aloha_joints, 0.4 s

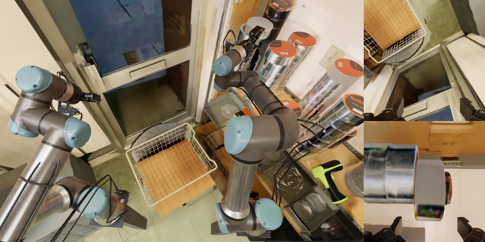R joints 97 -63 83 -199 -138 91, 749 -333 409, 76 -65 0, 0 0 100, 87. L joints 73 -127 112 -102 -81 -16, 369 427 314, 47 1 -88, -3 100 0, 88. Camera -119 11 966, 54 1 -84, 6 -100 2
[1.276, -2.210, 1.963, -1.785, -1.421, -0.284, 1.00, 1.687, -1.092, 1.441, -3.481, -2.402, 1.581, 0.99]

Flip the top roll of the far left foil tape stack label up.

[1.276, -2.210, 1.963, -1.785, -1.421, -0.284, 1.00, 1.670, -1.077, 1.416, -3.472, -2.386, 1.581, 0.86]
